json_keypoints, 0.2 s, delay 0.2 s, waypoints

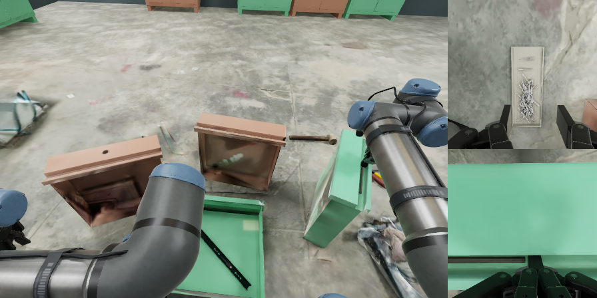R 439 -500 359, 0 0 -100, 89 -45 0, 0. L 135 605 258, 0 0 -100, 91 42 0, 48. Camera -77 26 927, 71 -1 -71, 2 -100 3
{"right": {"points": [439.0, -499.6, 478.6, 430.2, -495.5, 358.6, 448.1, -504.5, 358.7]}, "left": {"points": [135.0, 604.8, 377.9, 166.0, 619.8, 258.0, 104.0, 590.9, 257.8]}}

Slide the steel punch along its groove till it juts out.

{"right": {"points": [414.3, -485.2, 478.6, 404.9, -481.0, 358.6, 422.8, -490.0, 358.6]}, "left": {"points": [135.7, 604.2, 377.0, 166.6, 619.1, 257.1, 104.8, 590.2, 257.0]}}
